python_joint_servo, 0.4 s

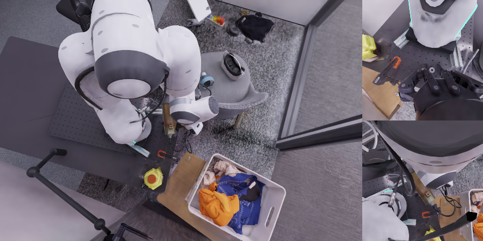R joints 47 9 -24 -169 5 140 -4, 128 48 146, -56 -21 -80, -36 93 1, 34. Camera 266 -134 1094, -7 24 -97, 96 26 0
arm.servo_j([0.820, 0.156, -0.428, -2.955, 0.081, 2.452, -0.079])
arm.gripper.move(0.034)

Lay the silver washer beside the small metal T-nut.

arm.servo_j([0.824, 0.211, -0.406, -2.938, 0.121, 2.487, -0.102])
